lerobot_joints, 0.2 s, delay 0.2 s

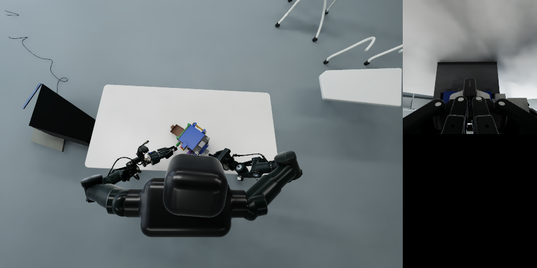R joints 55 -40 -26 109 -114 -8 -26, 273 -109 68, 44 56 -70, -79 61 0, 3. L joints -14 32 -21 -75 88 10 -32, 310 115 80, 51 -79 -33, -41 -56 72, 29. Camera 10 -45 1283, 31 0 -95, 2 -100 1
{"right_j1.pos": 55.3, "right_j2.pos": -40.2, "right_j3.pos": -25.9, "right_j4.pos": 109.0, "right_j5.pos": -113.5, "right_j6.pos": -7.8, "right_j7.pos": -25.8, "right_grip.pos": 4, "left_j1.pos": -14.1, "left_j2.pos": 31.8, "left_j3.pos": -21.3, "left_j4.pos": -74.8, "left_j5.pos": 87.8, "left_j6.pos": 9.8, "left_j7.pos": -32.4, "left_grip.pos": 33}

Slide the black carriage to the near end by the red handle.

{"right_j1.pos": 55.3, "right_j2.pos": -40.2, "right_j3.pos": -25.9, "right_j4.pos": 109.0, "right_j5.pos": -113.5, "right_j6.pos": -7.8, "right_j7.pos": -25.8, "right_grip.pos": 3, "left_j1.pos": -15.2, "left_j2.pos": 30.5, "left_j3.pos": -21.3, "left_j4.pos": -74.0, "left_j5.pos": 87.8, "left_j6.pos": 9.0, "left_j7.pos": -31.7, "left_grip.pos": 33}
